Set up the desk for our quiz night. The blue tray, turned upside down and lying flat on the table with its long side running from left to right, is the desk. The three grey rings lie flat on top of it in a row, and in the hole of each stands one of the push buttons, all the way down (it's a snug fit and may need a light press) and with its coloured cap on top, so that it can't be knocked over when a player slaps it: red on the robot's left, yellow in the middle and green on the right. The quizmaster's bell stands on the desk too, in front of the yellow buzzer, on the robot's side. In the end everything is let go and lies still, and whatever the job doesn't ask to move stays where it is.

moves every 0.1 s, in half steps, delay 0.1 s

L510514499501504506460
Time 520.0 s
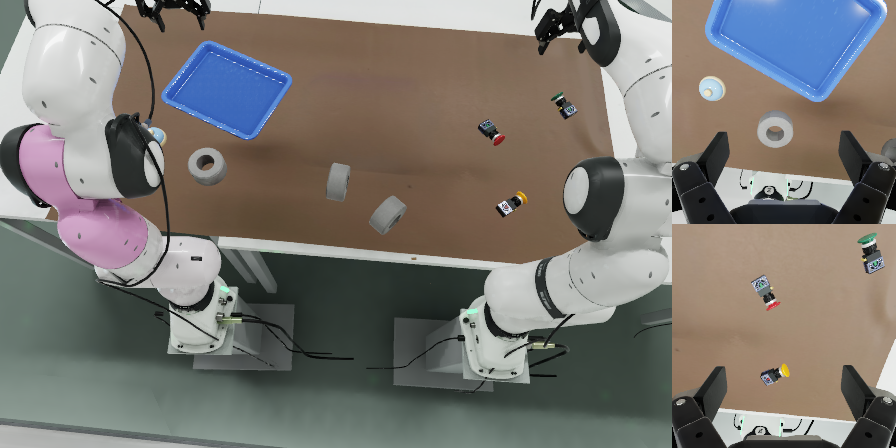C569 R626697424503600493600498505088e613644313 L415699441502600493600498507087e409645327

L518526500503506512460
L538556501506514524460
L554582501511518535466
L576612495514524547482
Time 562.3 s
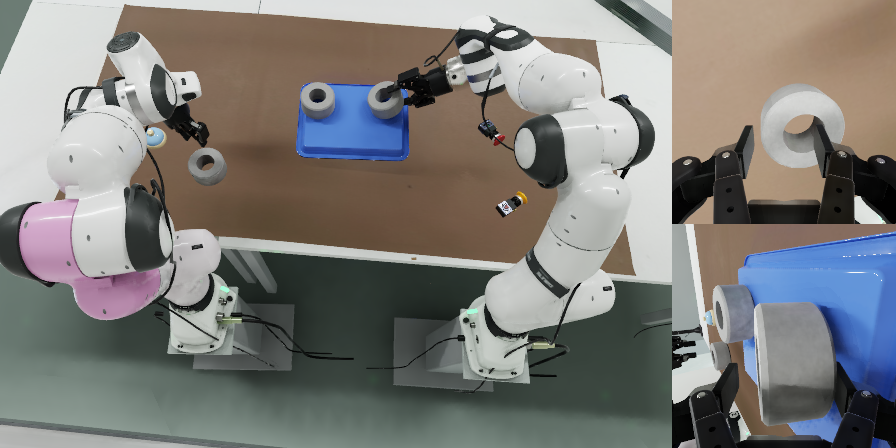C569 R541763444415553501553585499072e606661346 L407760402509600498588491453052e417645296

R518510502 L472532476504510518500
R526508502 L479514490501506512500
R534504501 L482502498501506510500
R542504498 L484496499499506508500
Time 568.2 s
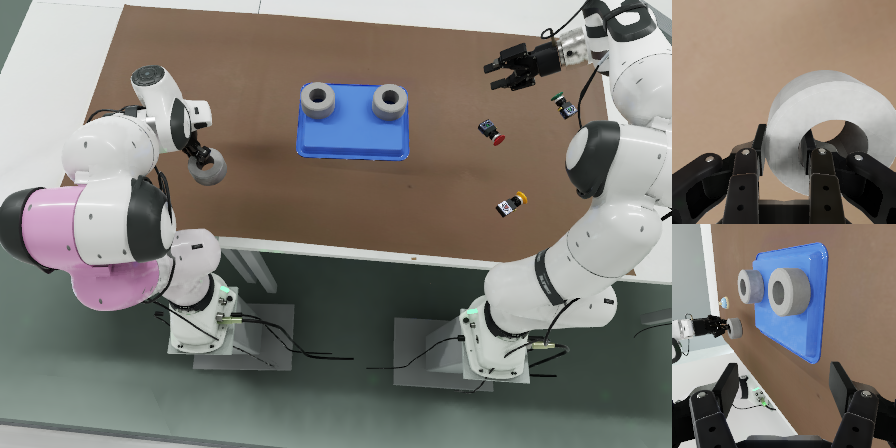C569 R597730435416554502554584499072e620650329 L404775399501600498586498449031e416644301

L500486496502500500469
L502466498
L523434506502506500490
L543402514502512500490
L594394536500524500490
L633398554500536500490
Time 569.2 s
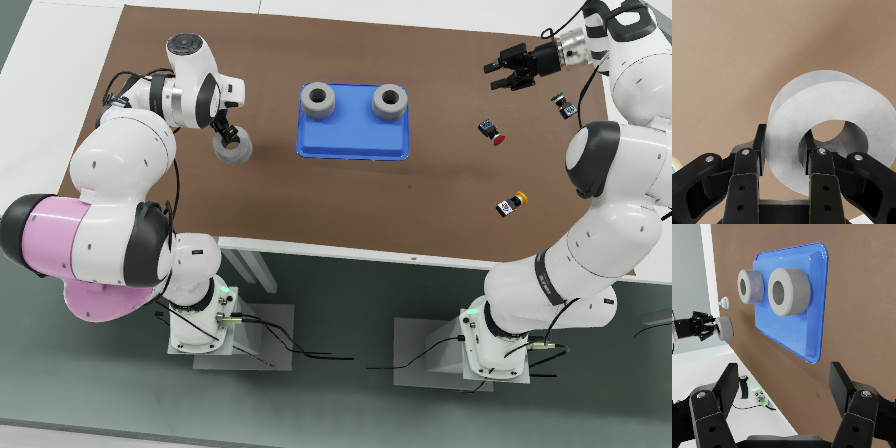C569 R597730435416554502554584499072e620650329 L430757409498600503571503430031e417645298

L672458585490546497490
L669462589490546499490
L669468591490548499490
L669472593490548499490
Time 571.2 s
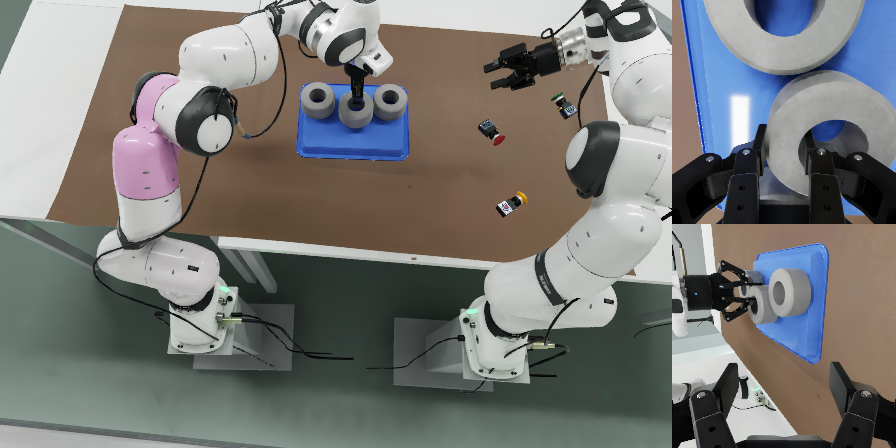C569 R597730435416554502554584499072e620650329 L517765444501600497501497400031e432669366

L486500549504504504490
L489498559504504504490
L494498565502504504490
L496502565500504504490
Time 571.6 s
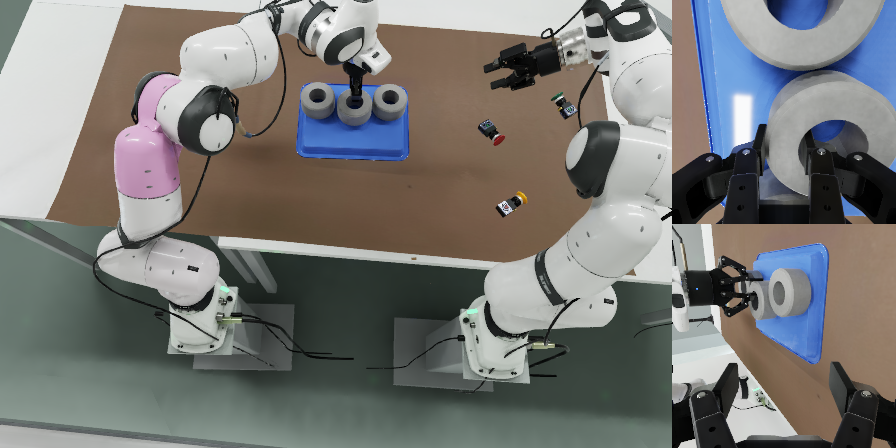C569 R597730435416554502554584499072e620650329 L516765449501600499501499400031e432671367

L493502557498504504490
L493504551498504504490
L492502539501504506490
L489500531501504506490
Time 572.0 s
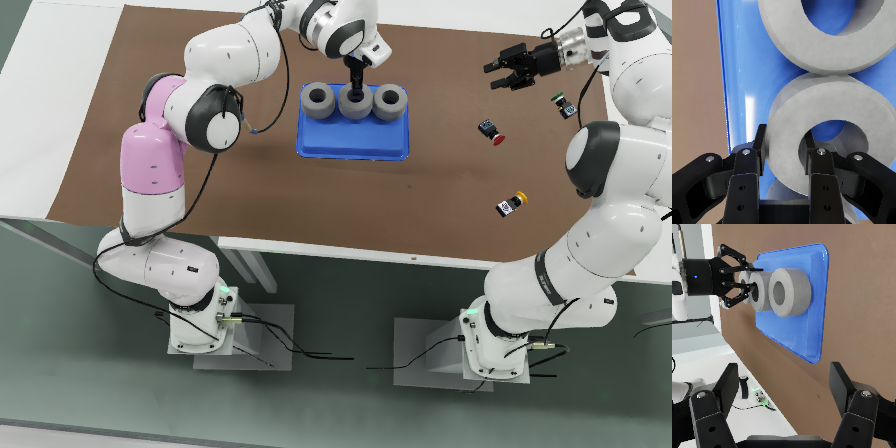C569 R597730435416554502554584499072e620650329 L517766454502600499501499400031e434674370

L488498523501506506490
L488496521501504506490
L486496519501504506490
L486498519501504506490
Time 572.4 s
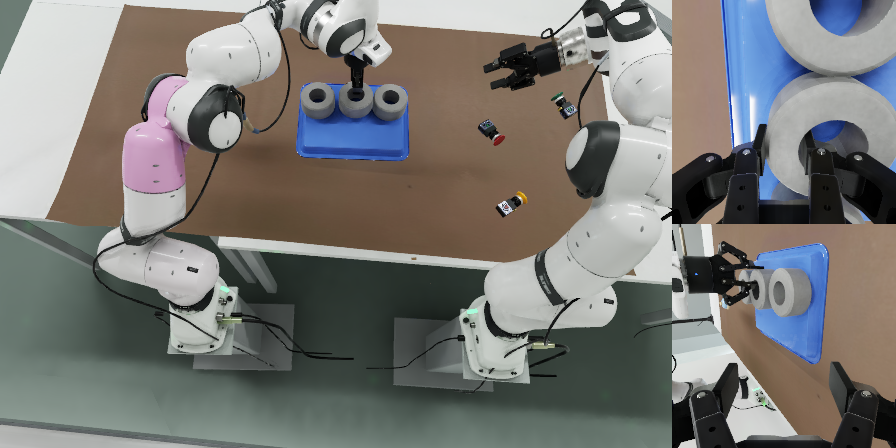C569 R597730435416554502554584499072e620650329 L517766454501600499500499400030e434675370

L490498519
L493500515
L497500508
hold
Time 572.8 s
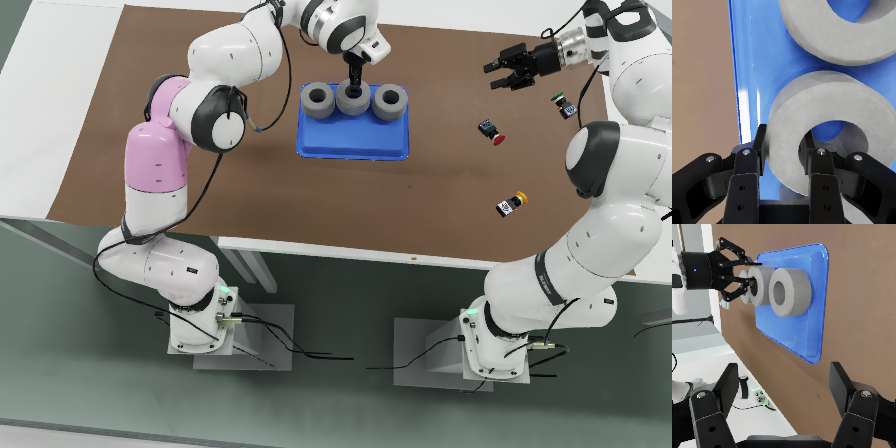C569 R597730435416554502554584499072e620650329 L516766457499600499499499400030e435676371

hold
hold
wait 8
R506508495503498494492 L502506500
R511516491507496487492 L504516502
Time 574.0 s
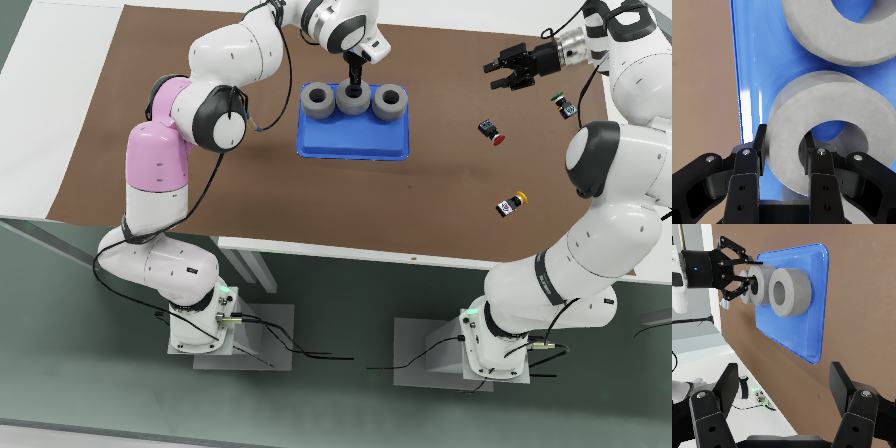C569 R597730435416554502554584500072e620650329 L516766457499600499499499400030e435677371

R522532482518490474493 L504520502
R533548467525486462500 L504524502
R546562452533482447500 L504522502
R552568435539478438500 L504520504
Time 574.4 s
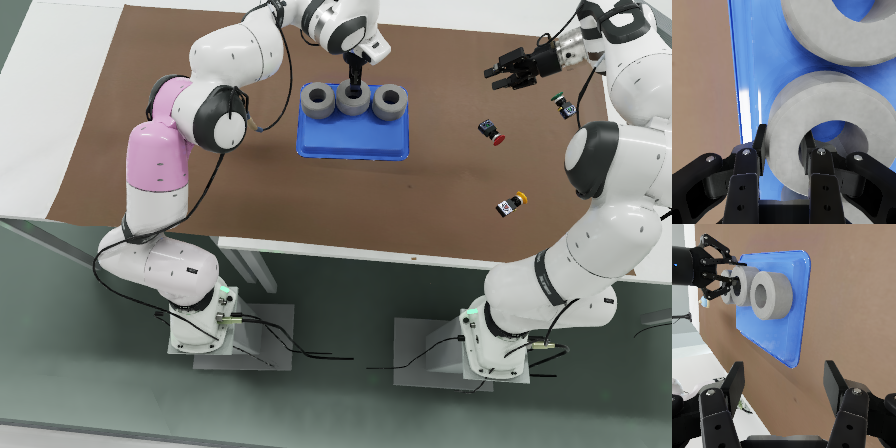C569 R602737436424565504565575512065e619649327 L516767457499600499498499400030e435677371

R555570423544476432500 L506512503500500498517
R556570415546476430500 L506504503500500498517
R554568411546476430500 L506504503500500498517
R552568411546474432500 L506504503500500498512
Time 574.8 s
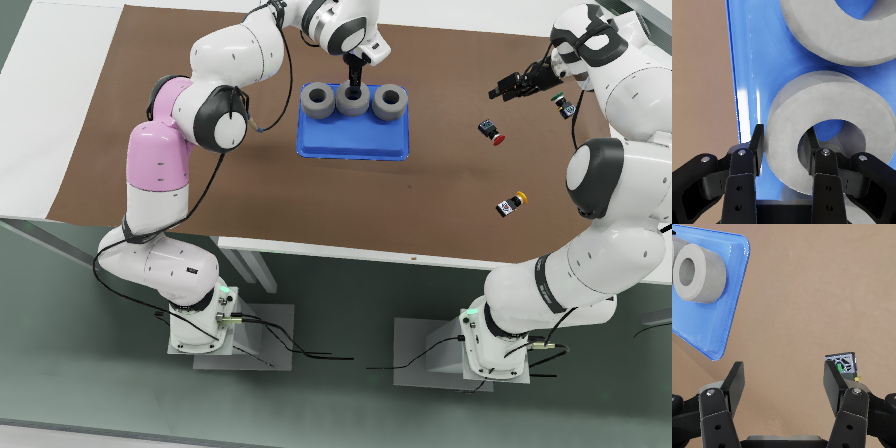C569 R611748432447584513582548531065e616646318 L516768457499600499499499400041e436678372

R546560415541476438500 L506486503
R543554422537476442500 L506470503
R534552435528482455500 L494434501
R525552445521484466500 L481404494
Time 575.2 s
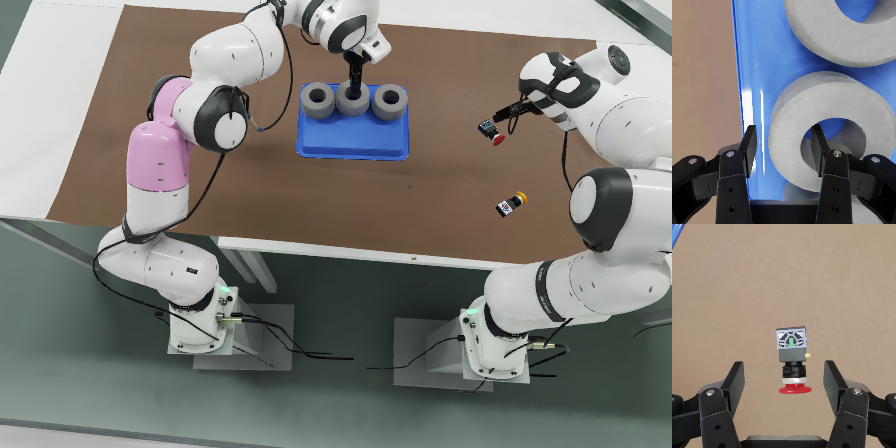C569 R619760423474592529588510547065e614643306 L516765458499600499499499400047e435676371

R516540458512488479500 L434396478
R509528471507492485500 L390400464
R502512482503496492500 L351416449496498496500
R501502488504496496500 L323434436494498497500
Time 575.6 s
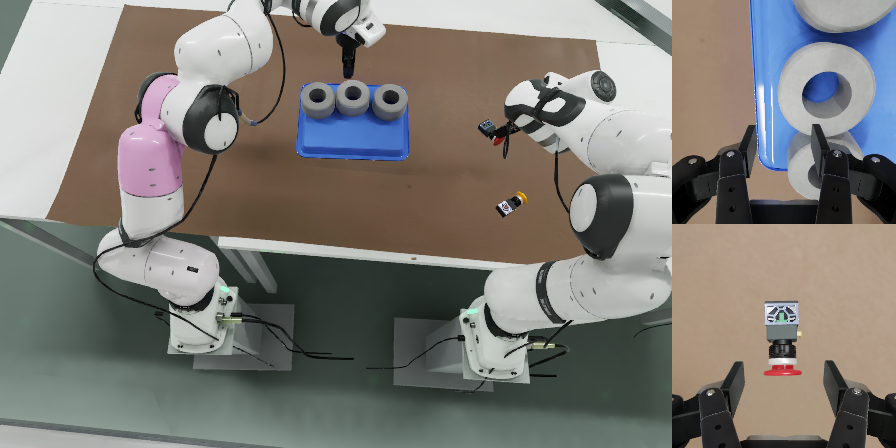C569 R621766419480593532587501550065e613642305 L505748458498600501498501400047e430668365

R499498490 L315448427494498497500
R499498490 L316456422
R499498490 L320466422
R499498490 L322472424
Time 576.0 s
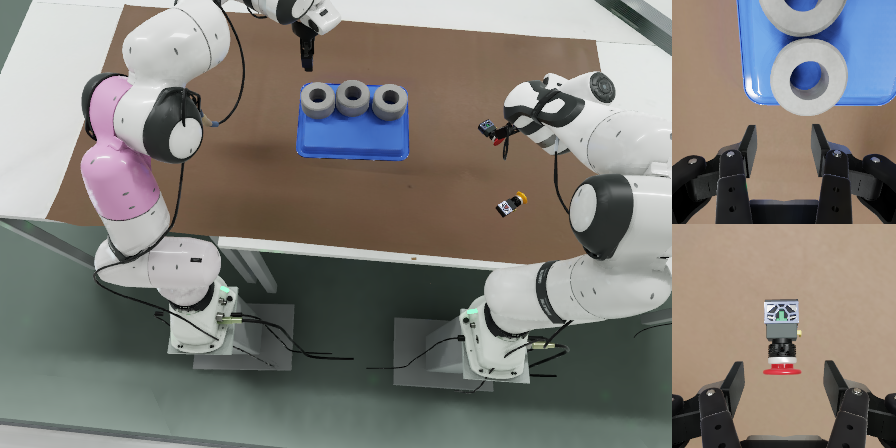C569 R621766419481593532586500551065e613642305 L477738452498600498498498400047e419655351

R497498490 L325482426
R497496490 L327488429
R495494492 L341494434
R497492494 L360498440504496496500
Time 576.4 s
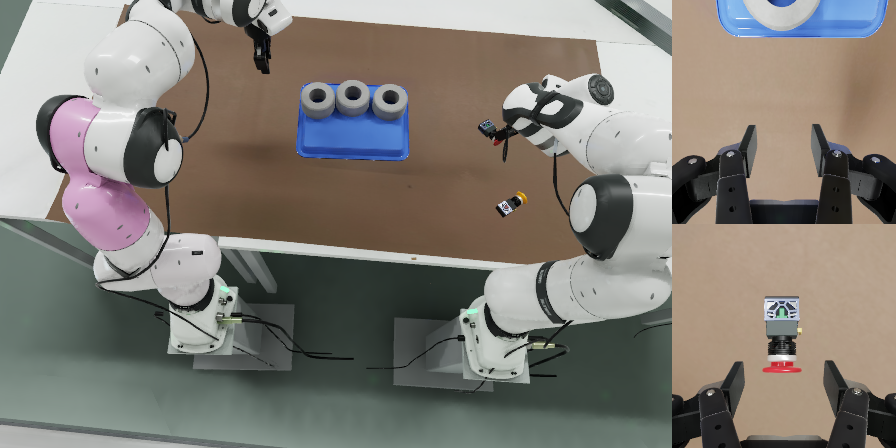C569 R621767419481593532586499551065e613642304 L453733446498600497497497400047e415647336

R500492496 L389502448504496496500
R500494496 L414504456503498494500
L445508465503498494500
L465510471503498494500
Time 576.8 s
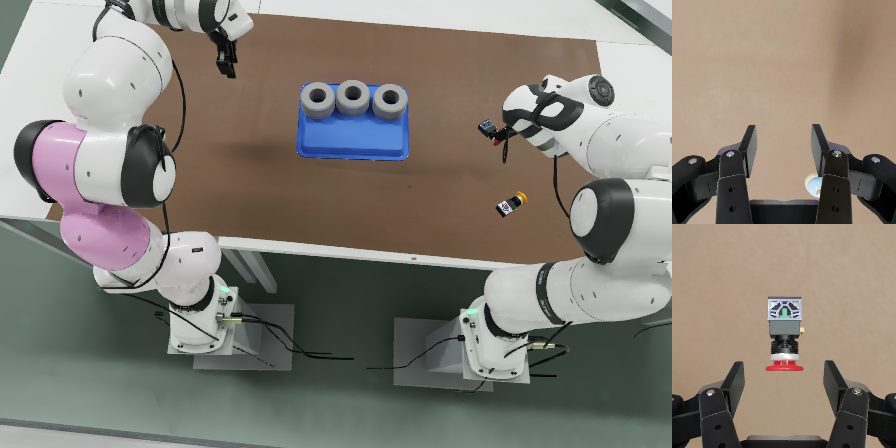C569 R621766418481592533586499552065e613642303 L432730440497600498498498400047e414644325

L486514479501498494500
L499514484501498492500
L505514488501498492500
L507514487501498492500
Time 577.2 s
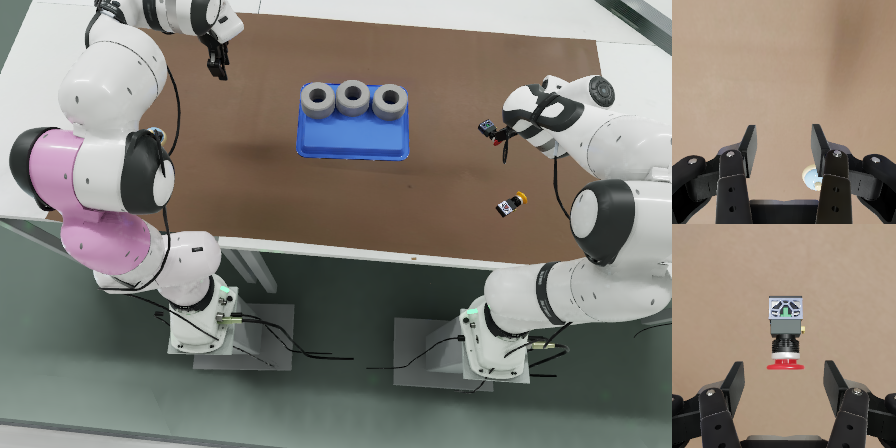C569 R621766418481592533586499551065e613642302 L430730439496600498498498400047e414644323

L507514487501498492500
L507514487501498492500
L503512490501498494500
L499506492
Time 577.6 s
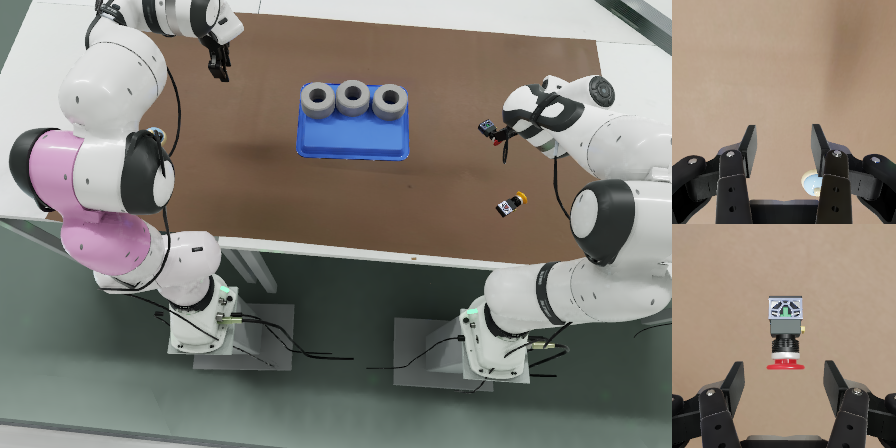C569 R621766418481592533586499551065e613642302 L431732438499600498498498400047e414644322

L499500494
hold
hold
hold
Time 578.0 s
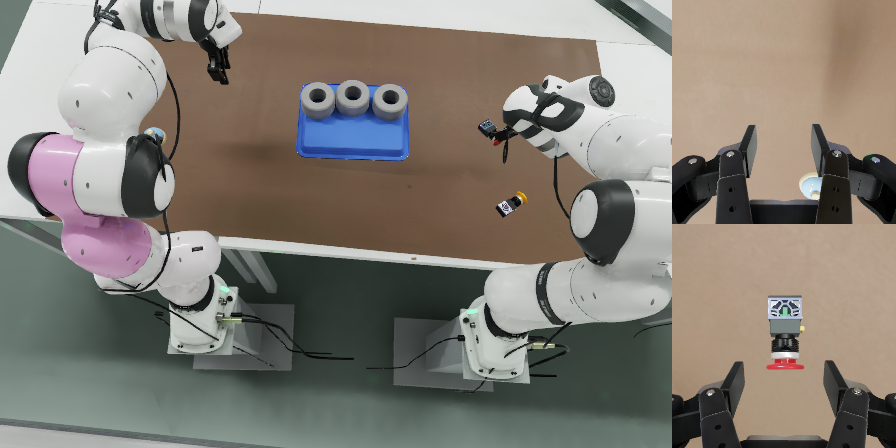C569 R621766418481592533586499551065e613642303 L430732437500600499499499400047e414644321

hold
L502502502
L502502502
L502502502
L502502502
L502502502
L502502502
L502502502
L502502502
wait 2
R500500504
R500498504
R500498504
hold
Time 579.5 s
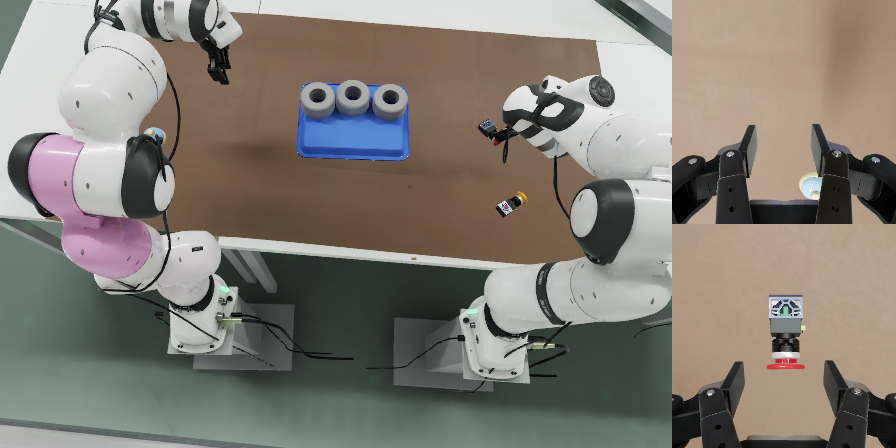C569 R621766418481593533586499551065e613642303 L431732437500600498499498400047e414644321

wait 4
R500514498
R502526498
R502542498
R502554500500498498500
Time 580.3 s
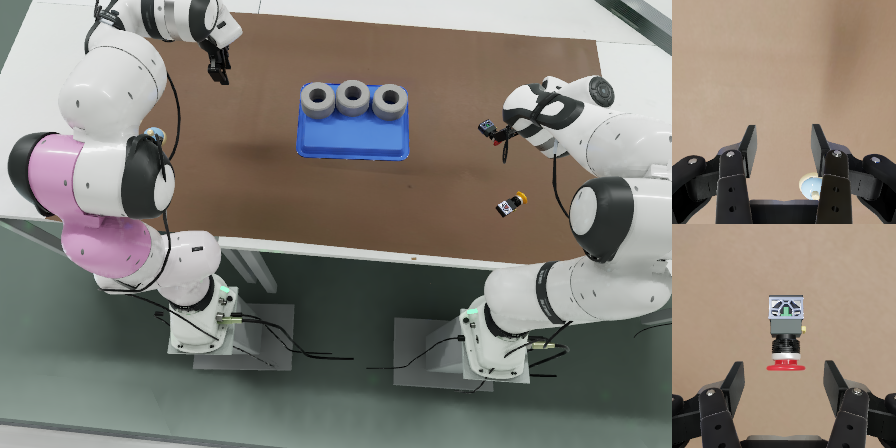C569 R621768418480593532586501552065e613642305 L431732437500600498499498400047e414644321

R502560502
R500562504
R501550506
R501536508
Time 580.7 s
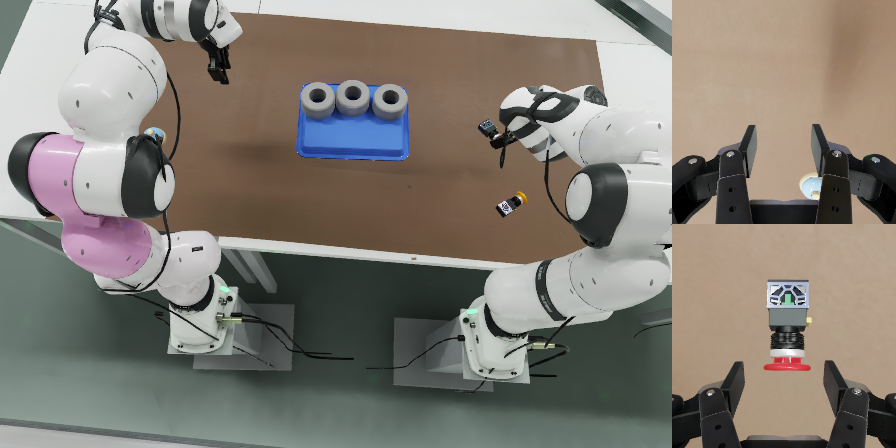C569 R621776417479593531585501553065e613643310 L431732437500600499499499400047e414644321

R501518508
R499506508
R499498506
R499496506
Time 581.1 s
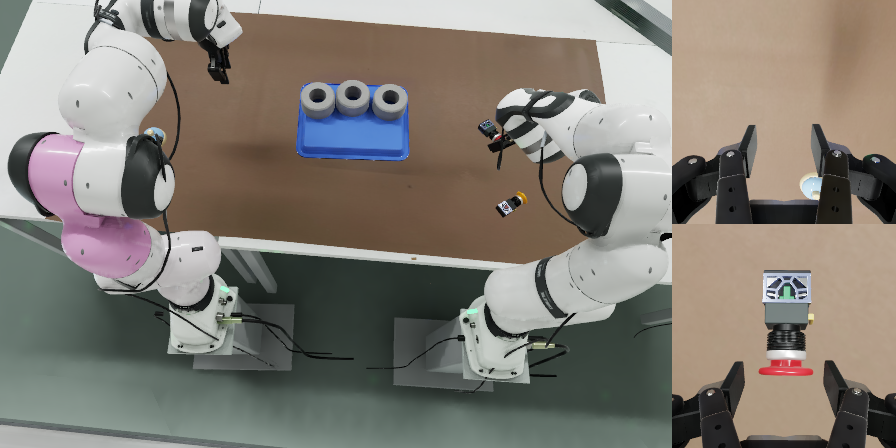C569 R621780417480593531585501553065e613644314 L431732437500600499499499400047e414644321

R498496504
R498498504
hold
hold
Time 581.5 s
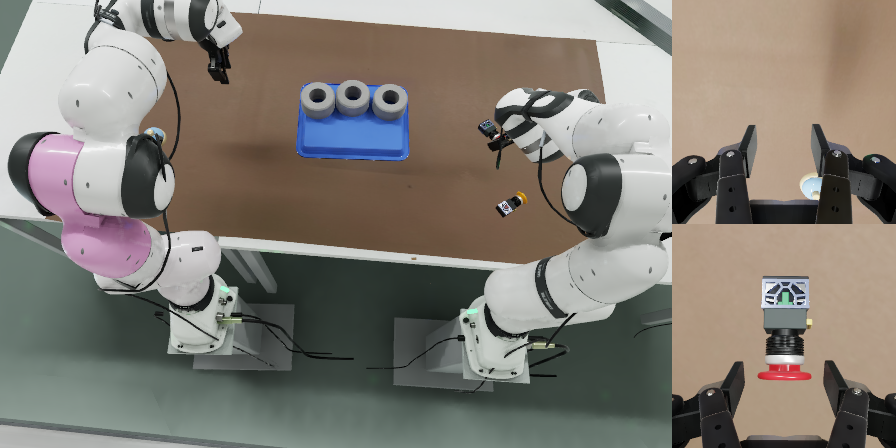C569 R621779418480593532585500553065e613644314 L431732437500600498499498400047e414644321

R504502496
R505502493
R505502493
R503502494
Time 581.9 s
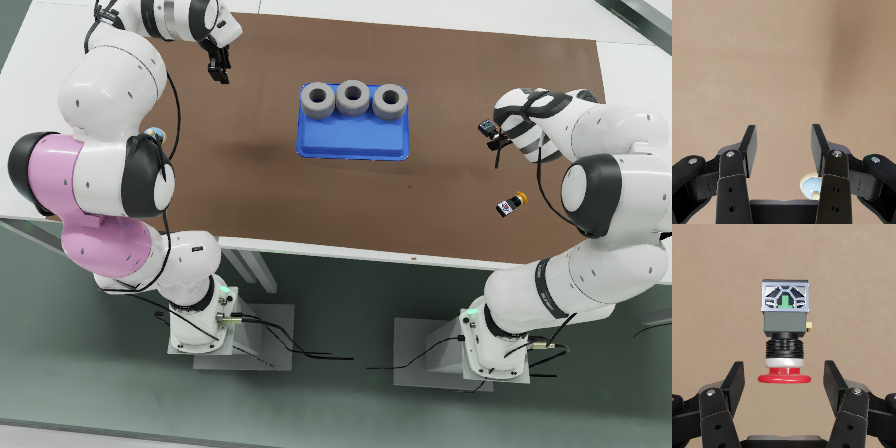C569 R621779418481593532585499552065e613644314 L431732437500600498499498400047e414644321

hold
hold
hold
hold
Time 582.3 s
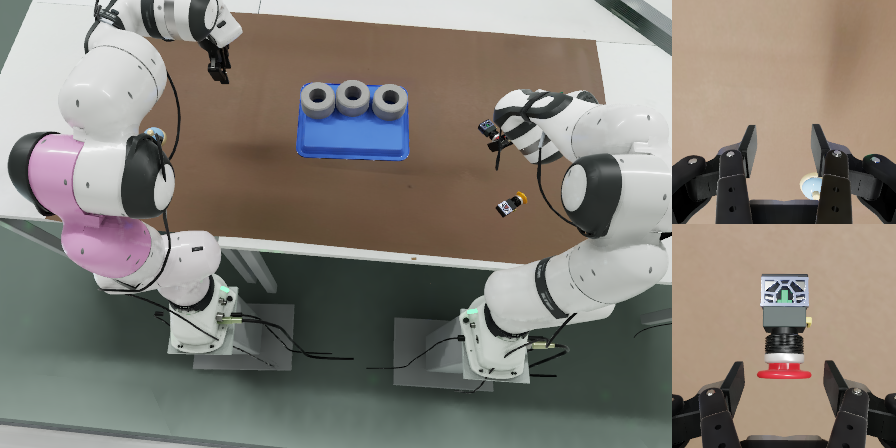C569 R621780418481593532585499552065e613644314 L431732437500600498499498400047e414644321

hold
R500498500500500500460
R500498500500500500460
R500500500500500500460
R500500500500500500460
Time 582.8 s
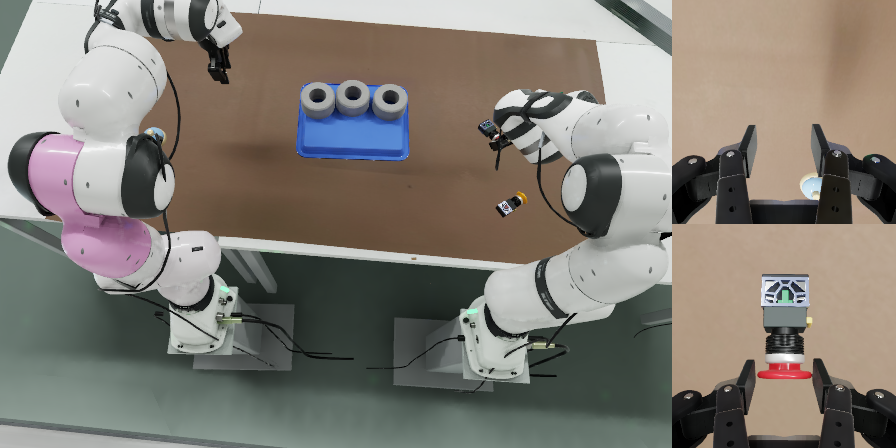C569 R621780418481593532585499552041e613644314 L431732437500600498499498400047e414644321

R500500500500500500460
R500500500500500500460
R498482500500500500460
R498464502
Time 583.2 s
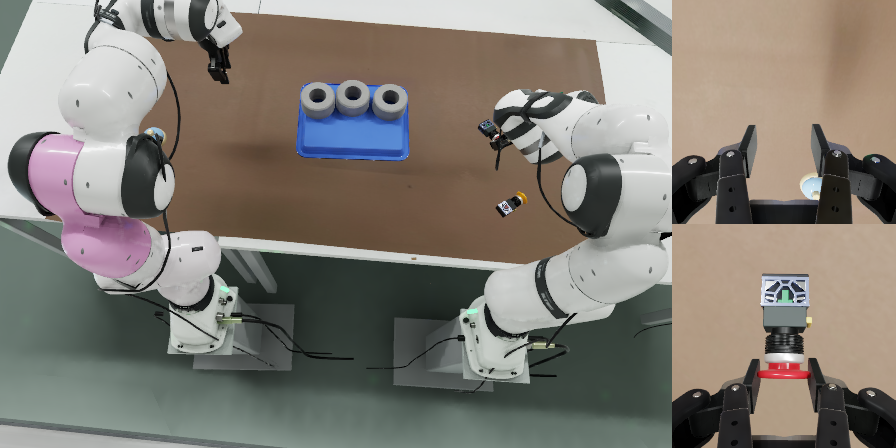C569 R621780418481593532585499552041e613644313 L431732437500600498499498400047e414644321

R488426503496504500490
R476392504492510503490
R443372509481524508490
R450394507483522508490
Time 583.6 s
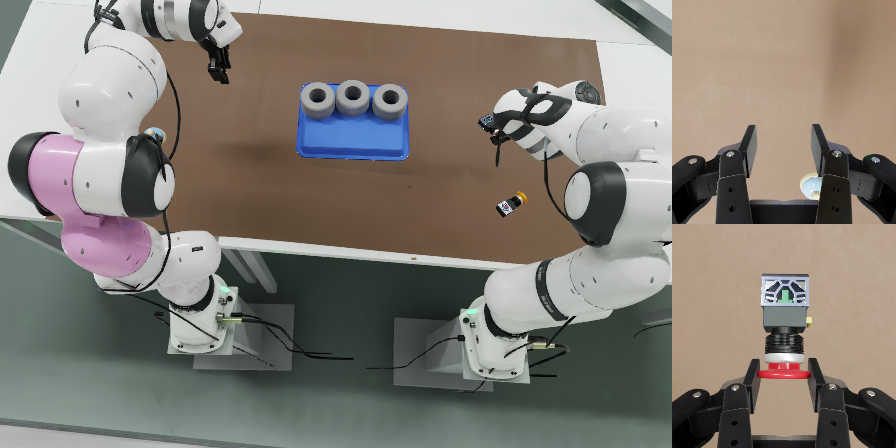C569 R619772419482594530586500551041e613643310 L431732437500600498499498400047e414644321

R431396510472532507490
R405414517459544508490
R378422527447556509490
R359424541440562507490
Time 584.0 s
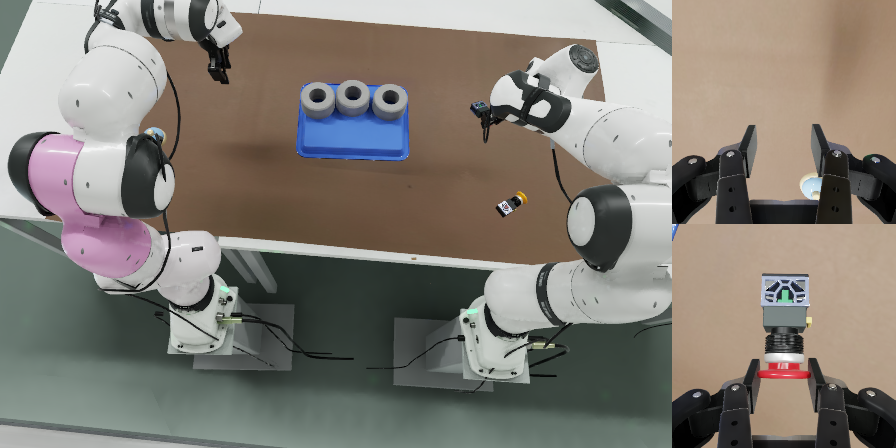C569 R605757420481596519593511535041e611642303 L431732437500600498499498400047e414644321

R354432551436564508490
R353444560434566508490
R353454566432566508490
R350460570430568508490
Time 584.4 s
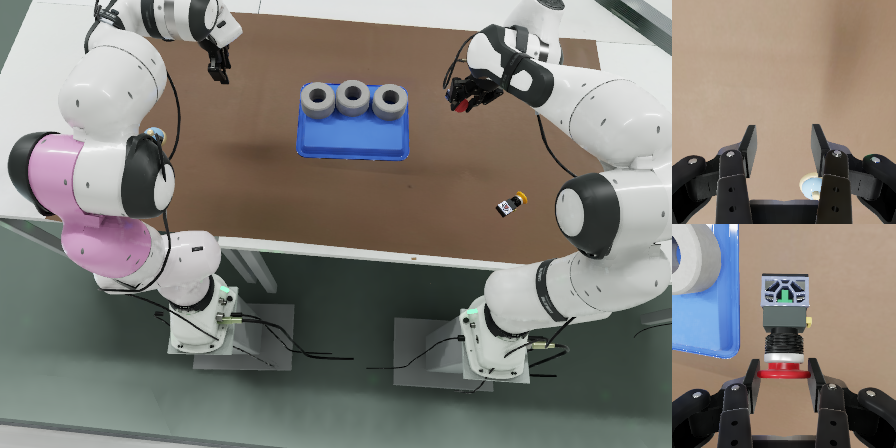C569 R578742423477597494597523494041e608645314 L431732437500600498499498400047e414644321

R344462571431568510490
R336462569431568512490
R331464568431568514490
R329466566429570515490
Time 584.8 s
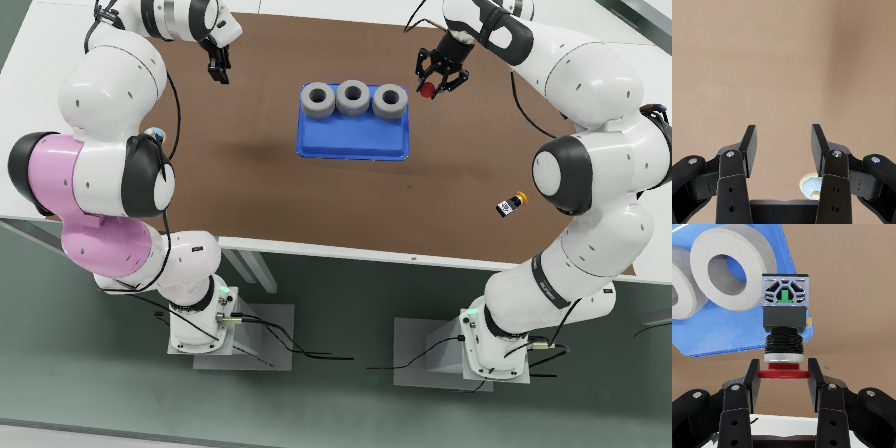C569 R556736429467591474589521459041e606652332 L431732437500600498499498400047e414644321

R329468564429570513490
R329472564427568513490
R329476562427568513490
R329480562427568513490
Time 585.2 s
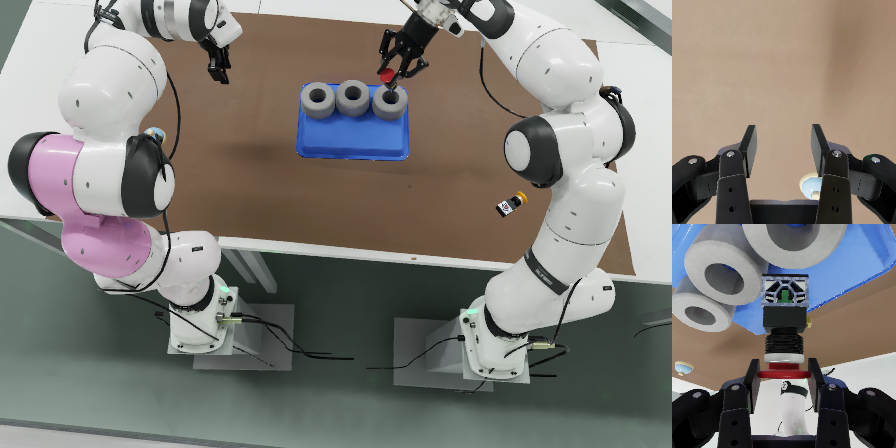C569 R525731438445574460562504422041e600667351 L431732437500600498499498400047e414644321

R331484560429568513490
R339488557431566512490
R342492557435564512490
R370516548445554511490
